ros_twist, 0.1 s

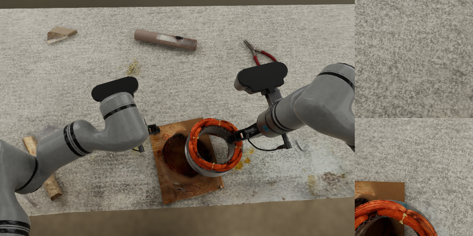R 381 -165 93, 10 13 -99, 32 -94 -9, 66. L 397 105 17, 20 5 -98, 27 -96 1, 66. Camera 173 -8 758, 35 2 -94, 5 -100 0

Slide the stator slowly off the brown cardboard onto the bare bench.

right_twist: {linear: {x: 0.016, y: -0.058, z: 0.005}, angular: {x: 0.02, y: -0.05, z: 0.00}}
right_gripper: {position: 0.066}
left_twist: {linear: {x: 0.000, y: 0.000, z: 0.000}, angular: {x: 0.00, y: 0.00, z: 0.00}}
left_gripper: {position: 0.066}
